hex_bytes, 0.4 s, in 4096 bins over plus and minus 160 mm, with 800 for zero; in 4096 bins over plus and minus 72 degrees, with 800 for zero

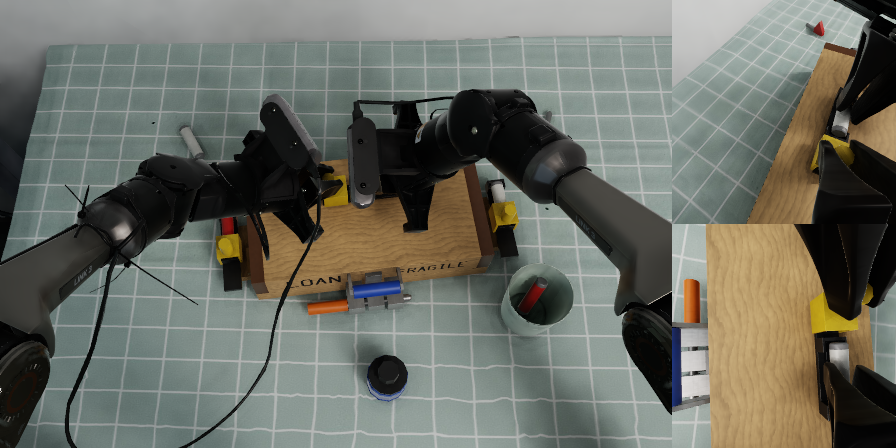R 28 747 360, -45 88 17, -10 -23 97, 11. L -32 733 355, 67 64 37, 49 0 -87, 15. Camera 849, -3 93 38, 100 3 0

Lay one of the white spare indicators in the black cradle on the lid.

7F57FB7FC80B801803C5C800800800800800800FFF
